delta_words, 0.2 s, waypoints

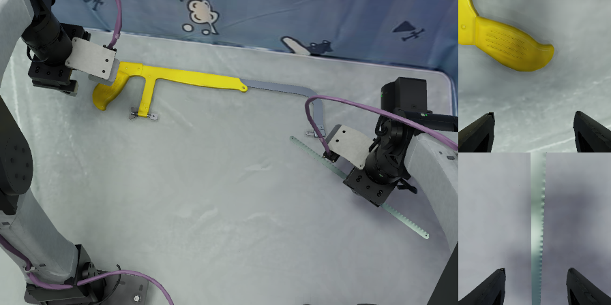R 241 746 170, 0 100 0, 61 0 79, 44. L -276 701 351, 0 100 -1, -17 -1 -99, 57. Camera 800, 0 96 28, 100 0 0

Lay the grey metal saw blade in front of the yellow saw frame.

R right 0 tipaway 0 close 1 L right 0 tipaway 0 open 1
